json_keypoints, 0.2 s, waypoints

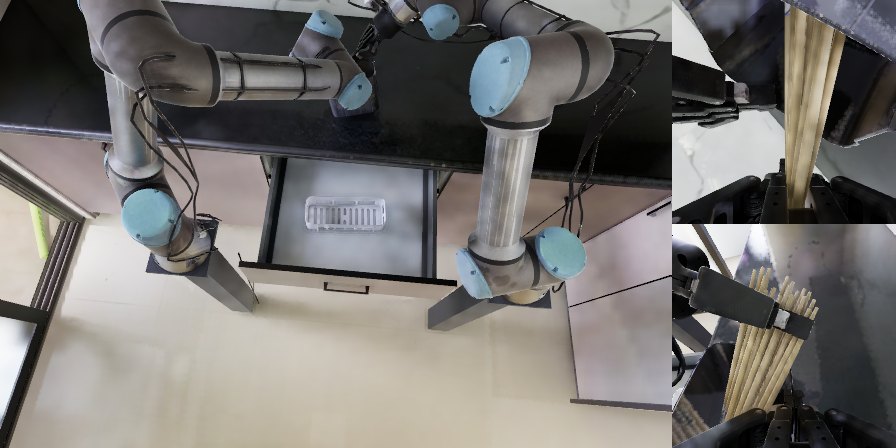R 578 33 132, -19 59 -78, 97 2 -23, 4. L 589 109 157, 85 -21 -48, -24 67 -71, 12. Camera -304 28 1054, 36 1 -93, 9 -100 2
{"right": {"points": [600.8, -38.2, 225.6, 566.0, 32.5, 134.3, 589.1, 33.0, 128.9]}, "left": {"points": [486.6, 133.7, 214.4, 585.0, 119.2, 145.5, 592.5, 98.0, 168.0]}}

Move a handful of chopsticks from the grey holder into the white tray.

{"right": {"points": [616.8, -13.7, 231.6, 576.9, 46.6, 135.4, 596.0, 46.4, 129.4]}, "left": {"points": [503.1, 151.6, 222.8, 595.6, 133.4, 147.9, 602.4, 121.0, 162.1]}}
